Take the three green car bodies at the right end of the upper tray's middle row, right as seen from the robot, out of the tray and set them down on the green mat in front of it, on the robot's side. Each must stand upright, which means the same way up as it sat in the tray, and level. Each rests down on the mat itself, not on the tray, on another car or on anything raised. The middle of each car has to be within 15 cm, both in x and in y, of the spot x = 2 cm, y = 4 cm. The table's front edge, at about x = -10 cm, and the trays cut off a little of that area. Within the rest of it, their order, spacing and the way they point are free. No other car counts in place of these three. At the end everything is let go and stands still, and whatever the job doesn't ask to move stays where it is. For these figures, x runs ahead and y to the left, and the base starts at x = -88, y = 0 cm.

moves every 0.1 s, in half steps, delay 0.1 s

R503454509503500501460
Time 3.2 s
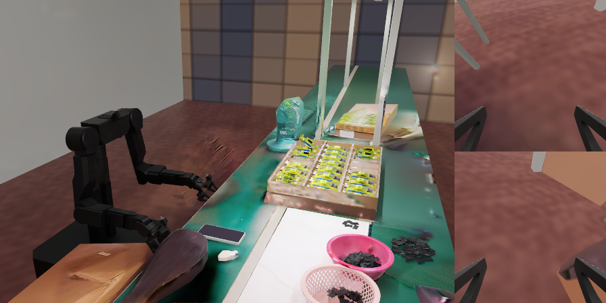C520 R434767643575553460463483409099e323743681 L484766772582553478467512406099e376743819

R507408519507500502460
R522362524506498493463
R527350520505498490484
R524350519505498490500
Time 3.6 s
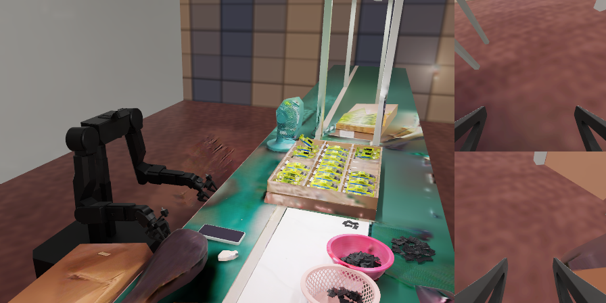C520 R434754647571560463464486408049e325742680 L484766772582553478467512406099e376743819

R519356523506498493500
R520358525506498493500
R522356526505500492500
R524360530507500491500
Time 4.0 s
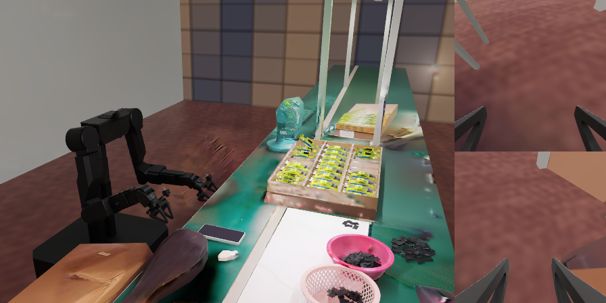C520 R436730650570563466464490407048e335740677 L484766772582553478467512406099e376743819

R524362531507498491500
R528364530508496493500
R530364529507496495500
R535366532507496495500
